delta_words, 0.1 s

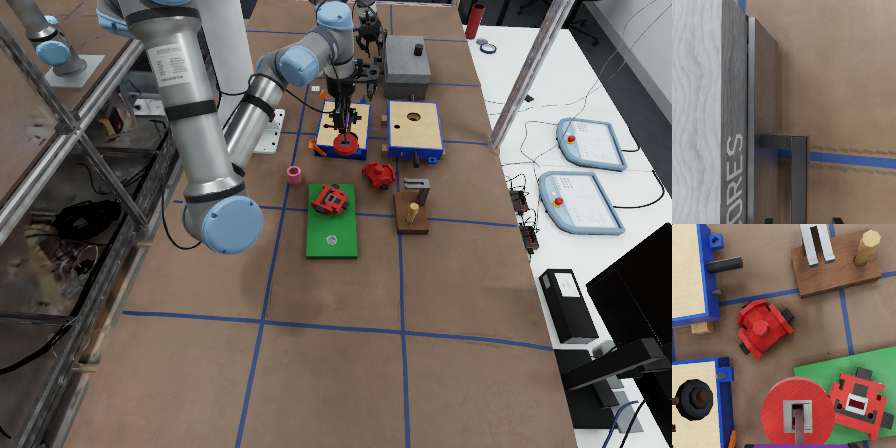R 32 675 839, 9 99 8, -19 10 -98, 65. L 181 870 1559, 24 97 -1, -97 24 4, 42. Camera 986, 1 82 58, 100 -1 0

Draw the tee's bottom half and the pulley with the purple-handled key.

R up 2 near 2 tipaway 0 close 41 L right 0 close 1
